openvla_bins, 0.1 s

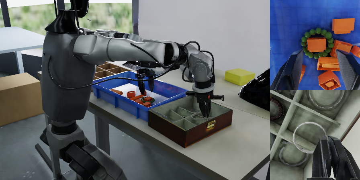R 230 80 843, 20 88 43, 91 0 -42, 2. L 52 4 1066, 12 97 21, -72 23 -65, 45. Camera 454, 0 -93 -37

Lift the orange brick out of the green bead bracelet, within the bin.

128 135 130 128 128 128 0 129 132 129 128 128 128 143
